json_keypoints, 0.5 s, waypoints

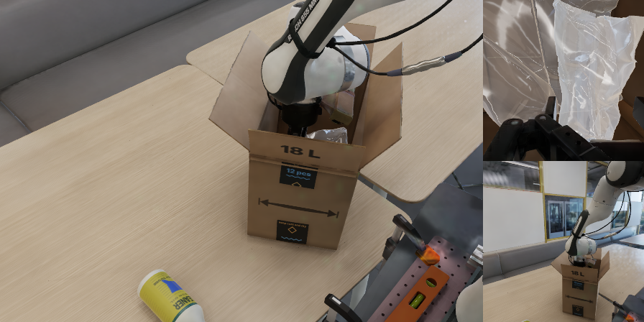R 466 -67 159, -9 14 -99, -47 87 17, 75. Camera 78 534 877, 47 -53 -71, -75 -67 0
{"arm": {"points": [476.6, -83.4, 277.5, 488.2, -108.2, 151.3, 443.5, -25.3, 167.1]}}

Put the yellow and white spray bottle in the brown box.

{"arm": {"points": [500.2, -107.0, 425.7, 513.7, -132.7, 298.1, 471.2, -39.3, 317.5]}}
